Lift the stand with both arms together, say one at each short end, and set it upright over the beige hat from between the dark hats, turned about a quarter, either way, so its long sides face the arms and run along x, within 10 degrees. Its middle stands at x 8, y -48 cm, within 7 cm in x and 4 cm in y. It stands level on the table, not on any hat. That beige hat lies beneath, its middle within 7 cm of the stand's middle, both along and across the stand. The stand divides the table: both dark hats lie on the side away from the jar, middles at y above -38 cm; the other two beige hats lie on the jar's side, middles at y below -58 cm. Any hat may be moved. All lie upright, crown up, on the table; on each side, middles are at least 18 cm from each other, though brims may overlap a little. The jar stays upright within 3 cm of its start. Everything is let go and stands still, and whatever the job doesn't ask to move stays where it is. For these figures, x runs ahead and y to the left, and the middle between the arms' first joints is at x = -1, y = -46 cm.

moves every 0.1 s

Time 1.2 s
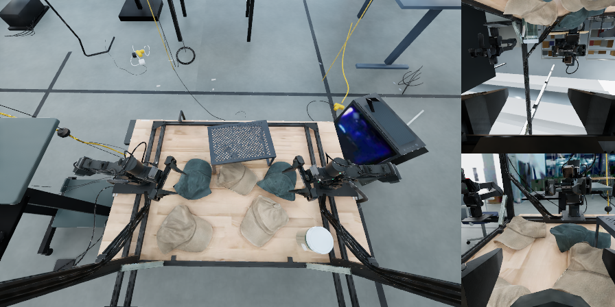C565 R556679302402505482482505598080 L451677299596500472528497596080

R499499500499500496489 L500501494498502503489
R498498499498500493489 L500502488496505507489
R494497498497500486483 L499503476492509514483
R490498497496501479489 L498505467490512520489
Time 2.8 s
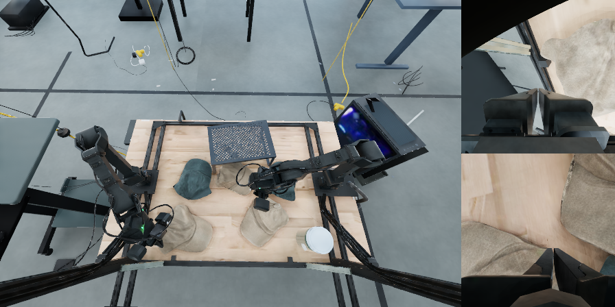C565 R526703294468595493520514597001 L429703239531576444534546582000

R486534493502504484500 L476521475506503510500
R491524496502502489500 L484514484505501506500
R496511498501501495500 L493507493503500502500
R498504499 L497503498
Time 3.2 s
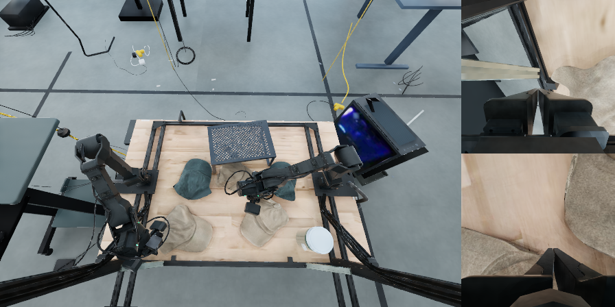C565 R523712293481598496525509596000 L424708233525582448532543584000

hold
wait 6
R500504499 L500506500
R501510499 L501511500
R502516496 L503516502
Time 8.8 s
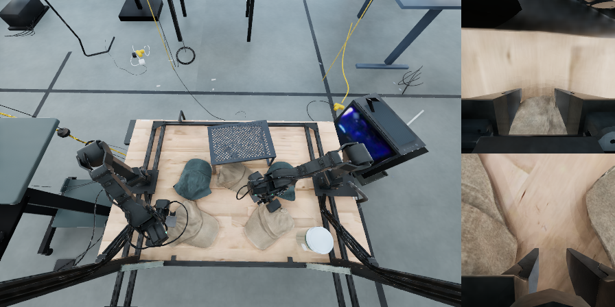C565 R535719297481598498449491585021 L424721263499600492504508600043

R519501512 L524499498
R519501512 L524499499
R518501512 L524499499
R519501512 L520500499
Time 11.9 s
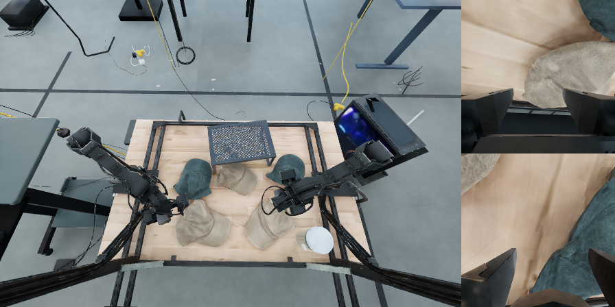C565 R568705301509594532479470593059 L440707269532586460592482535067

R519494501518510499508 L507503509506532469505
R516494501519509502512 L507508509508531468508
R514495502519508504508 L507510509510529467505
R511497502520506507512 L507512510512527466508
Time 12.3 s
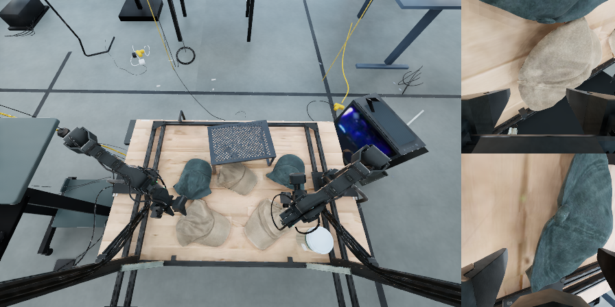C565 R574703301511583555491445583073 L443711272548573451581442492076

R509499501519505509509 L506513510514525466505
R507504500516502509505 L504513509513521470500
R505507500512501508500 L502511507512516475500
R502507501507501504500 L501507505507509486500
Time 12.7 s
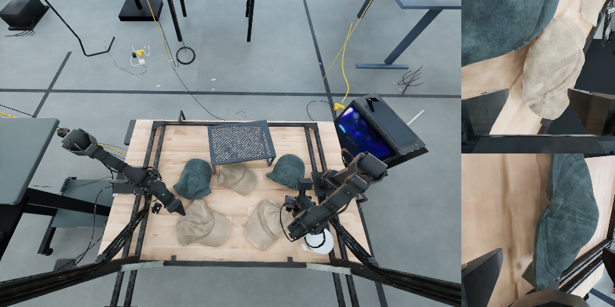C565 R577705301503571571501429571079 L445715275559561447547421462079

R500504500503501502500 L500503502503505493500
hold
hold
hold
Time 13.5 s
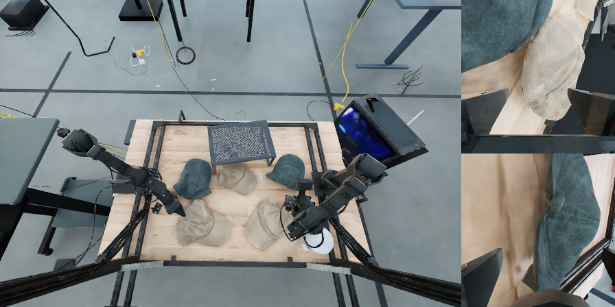C565 R577706303503569572502428569079 L446716274559560446544420459079

R500505517 L514503488
R501506520500500501500 L516504487
R501507521 L515504487
R500506516500500500489 L511503490499500499486
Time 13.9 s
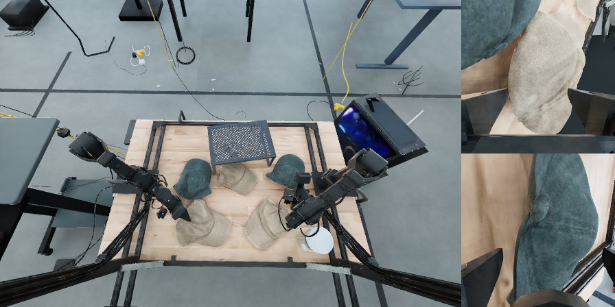C565 R577708310503569572503428569079 L451718270559560447544420459079

R500504512500500500489 L508500493498500498486
R500501506500499500477 L505494496495500495470
R501499502500500500483 L503490498493500492478
R500496498500500500472 L502486499492500491465
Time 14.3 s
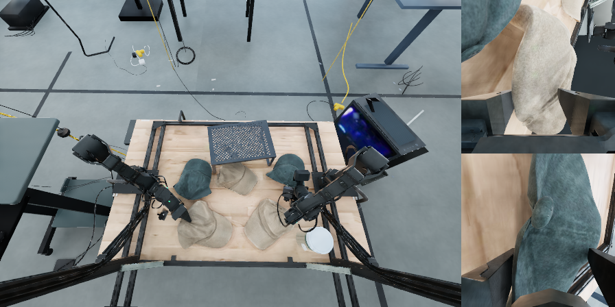C565 R577709313503569572502428569054 L454714268564550442536413466049

R500494497500500500478 L500487500493500492473
R500492499500499500465 L501486499494500493464
R500492500500498500473 L500486499494500494472
R500490502501496500472 L502483498494500494469
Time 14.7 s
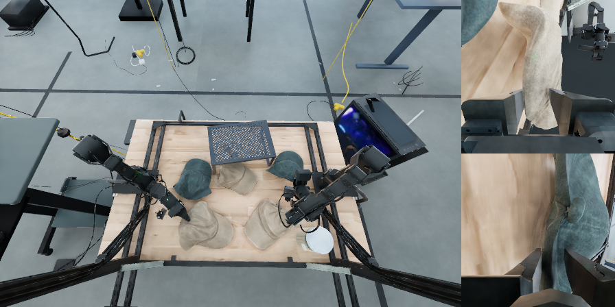C565 R577706313501569573501427569017 L455708267569537438527407474028

R500487503501495501483 L502480498494500493472
R500482508501493500486 L504474496493500492475
R500478511500491500488 L506468495491500491478
R500472517501487500490 L507464494491500491481
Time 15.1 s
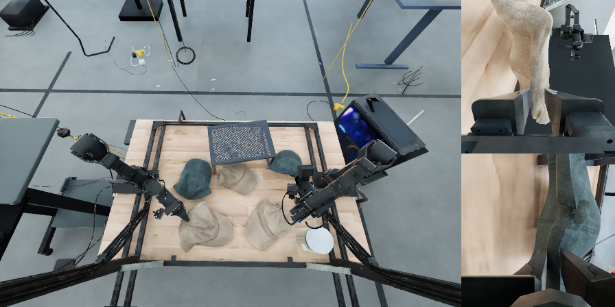C565 R577698316493569573493427568010 L457697265572523435516403484015

R500467521501484501491 L506463494491500491485
R500465524501483501492 L505471496494500493488
R500465524502483501492 L503481497496500495490
R501471520502486500492 L502490498498500497490
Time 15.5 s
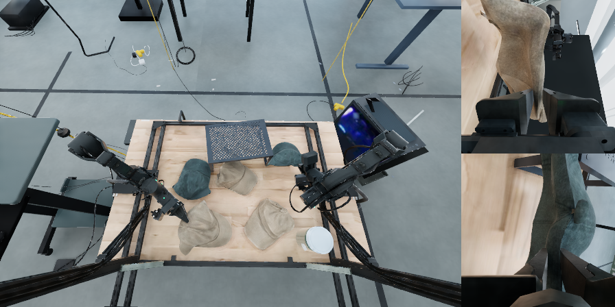C565 R577686324479568570480427565009 L458688263574512433509401491011

R500476515502489501492 L501497500499500499491
R500487508501494501492
R500494503
R500498501
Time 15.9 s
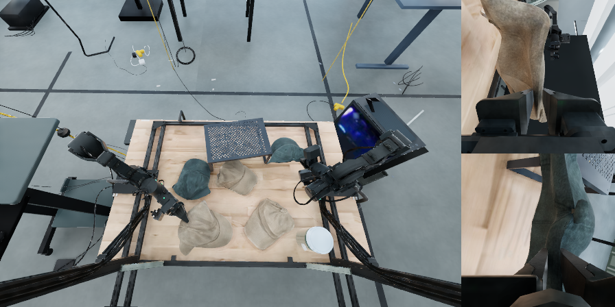C565 R578680328472567569473426561009 L459687263574511433507401492010

hold
hold
hold
R500495499498495499492 L505492501500498499491
R501491497497490498492 L509485503499496499491
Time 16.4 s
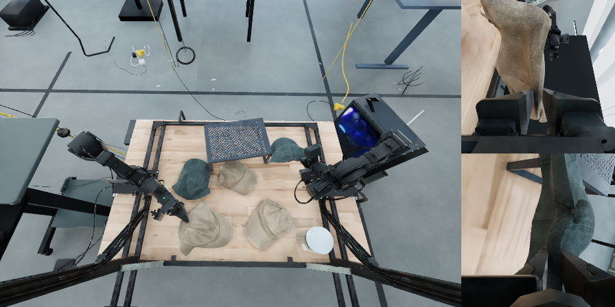C565 R578679328470568567470427561009 L460685263574510434507401493010

R502481495495481497492 L518469510498492499491
R504475493493475495492 L525457517498487498491
R506472493492472494492 L534456528498482497491
R507472492493472494492 L540461537498478497491
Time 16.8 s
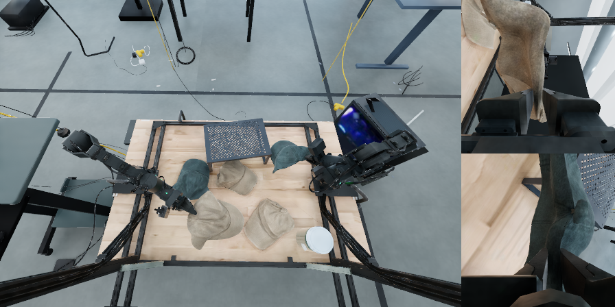C565 R580669326457577547446436554009 L471670271586506450505400496010

R507473492495473494492 L545470546499475497491
R506474492496474494492 L547478551499473497491
R503479490497475495492 L545485556499473498491
R500484488499475497492 L543486559499474497491
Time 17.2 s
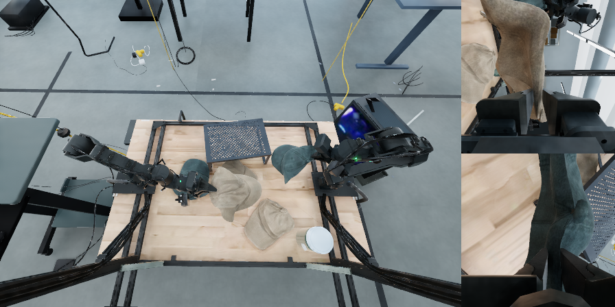C565 R582660322450583525425444535009 L490662292599503484503400498010

R490497480501476502492 L539488561499475498491
R480507473502476506492 L537490562500475498491
R469516462501476509492 L534491565500475498491
R463519457501478510492 L532493566500476498491
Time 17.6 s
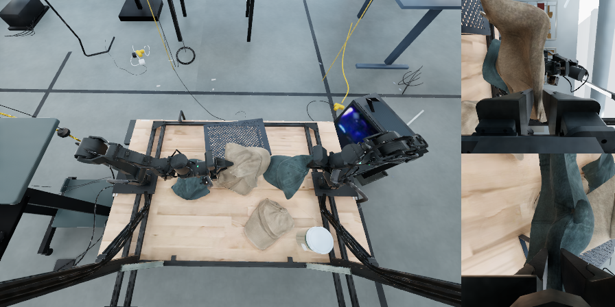C565 R575662313438578510423437512009 L503659314599501515501400499010

R459520452501480511492 L531494566500477498491
R457519452500484511492 L532495566500478499491
R456518452499489510492 L537497558500480500491
R455517453499493509492 L542498552500482500491
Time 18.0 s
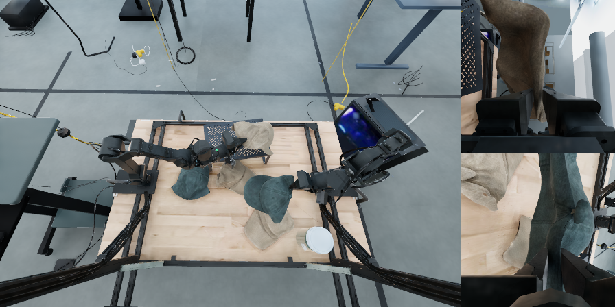C565 R555671291427568494433426493009 L519658343588499547500400498010

R454516455499497509492 L551503528499488501491
R452515457499500509492 L556506510499493502491
R449515461499503509492 L557510483498500503491
R447514464499505508492 L555513466497504503491
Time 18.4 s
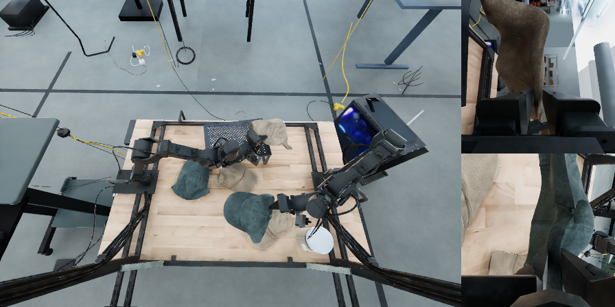C565 R538678276420560494440420493009 L538661346584502554503400499010

R445513469499507508492 L548515452497507504491
R442512473499509508492 L543516445498509504491
R440513478499510508492 L536522444498509505491
R438512481499510507492 L532528444497509506491
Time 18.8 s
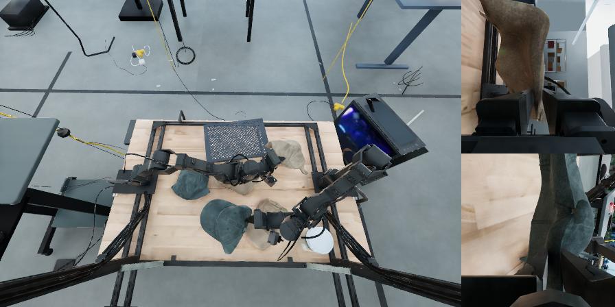C565 R512685264413550505450413500009 L557671322590510542511401502010

R439512484500510507492 L524540452497508507491
R439512486500509506492 L519547459497507507491
R453516491500507503509 L511549473497504508491
R466518494499505500500 L505547481496503509491
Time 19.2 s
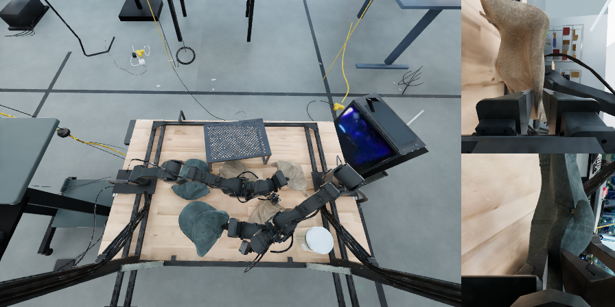C565 R491692260412544515456410505009 L563689307591522534521402505010

R484520497499503496517 L500537492496501511514
R495519498499501493516 L498530498495500512510
R501516499499500492529 L496533498495501515528
R501514498498499492520 L497525498496500512520
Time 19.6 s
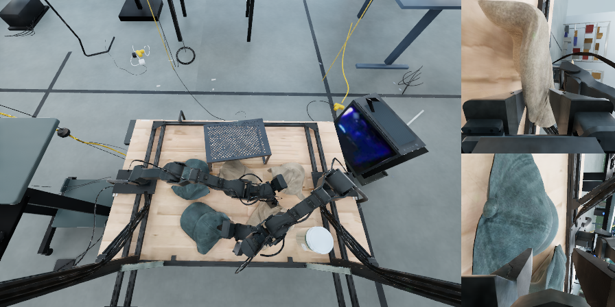C565 R488699259416552516448415507037 L562701306587539531538408511033

R501513499498499493530 L497520499496500512532
R502514499499499493520 L497520498496500512522
R501513499499500493529 L496521499496500512532
R501513499499500493519 L497520498496500512521
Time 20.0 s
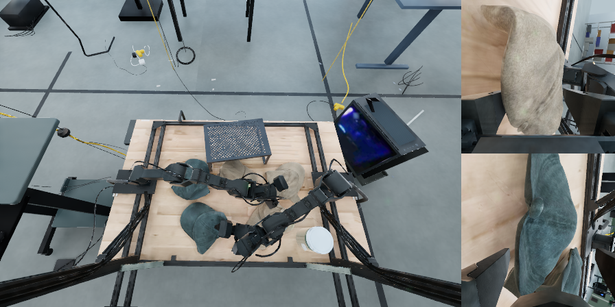C565 R489704259421560515441420509073 L560709305579554529552416516072

R501511499499500494512 L497518499496500510513
R502509500499500495500 L497515498497500508500
R501505499499500497500 L498508499498500505500
R501503499 L499505500499500503500
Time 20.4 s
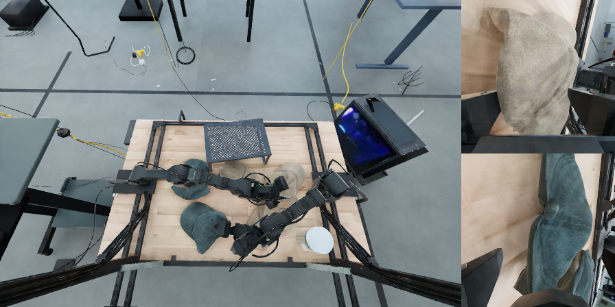C565 R489706260425564515436423510079 L559714305573563527560422519080

R501502499 L499502501
hold
hold
hold
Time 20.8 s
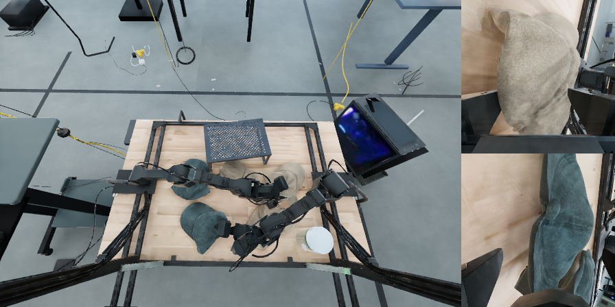C565 R489707260425564515436424510079 L559715305572563527560423519080

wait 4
R503499499 L496500498
R507498499 L492498495
R515495496 L481496492
R521493496 L473495491
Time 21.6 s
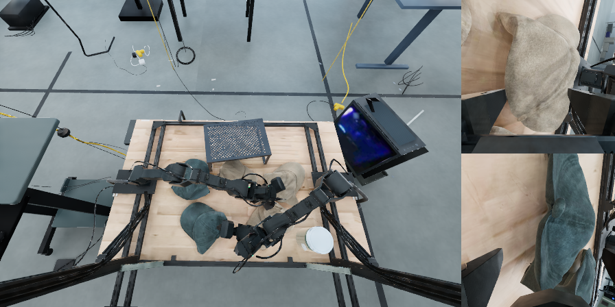C565 R492706259425565515436424510079 L555714304572564527561423519080

R524490496499500499500 L470484496500500502500
R524488497 L472473503499500503500
R521479504498504500500 L474459521497499507496
R518472509496507501500 L475453534496499510500
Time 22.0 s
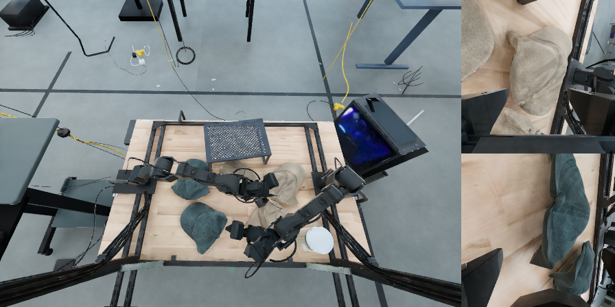C565 R502699258426565515436424513079 L543700307568569526565427522078

R516466521491513502496 L469456545494498512494
R516465530488518502500 L464462551493497513500
R519470537485523503495 L459470553490498514500
R521476540484525504500 L456473554488498514500
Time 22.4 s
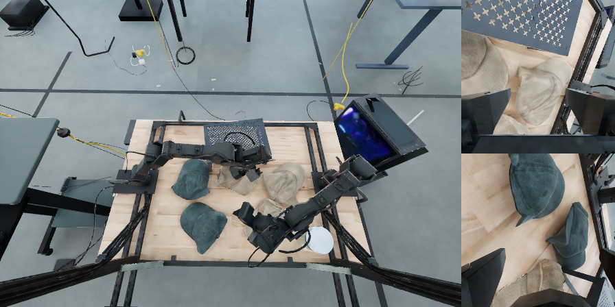C565 R509685270428565524447426542075 L529685327553582519576443533073

R522483541484526505500 L453477551485497512495
R522486542484526506500 L451480550484496511495
R523490541484526507495 L448481550482495508495
R524493541484526508495 L446484548480494507500
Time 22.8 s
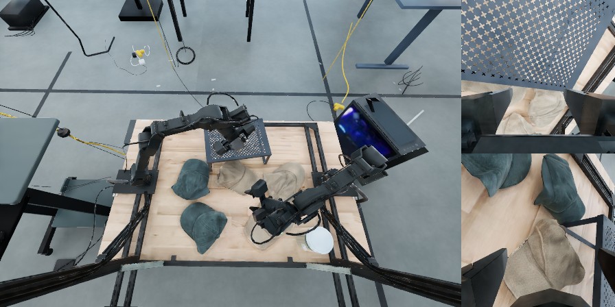C565 R518680287433565535475435572071 L509676347541591501579464550068

R525498540485527508495 L445487546479493504500
R525499540485527509500 L444489545478492502500
R526502540486526510500 L442493544476490498495
R526505539486526511500 L441495542475489495495
